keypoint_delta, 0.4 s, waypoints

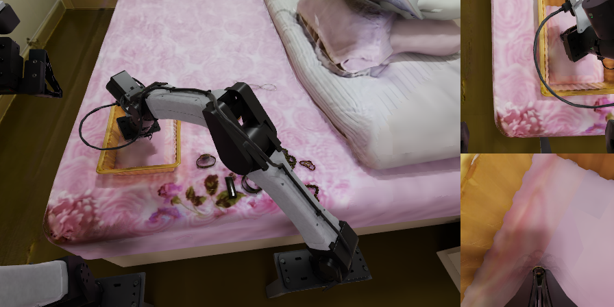R -257 543 467, -44 84 31, 78 19 60, 7. L -320 256 298, -4 89 46, 99 -2 13, 98. Camera 569, 6 80 60, 100 -7 0

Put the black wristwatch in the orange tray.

R501501500488497491512503509 L500500500505500500496500499
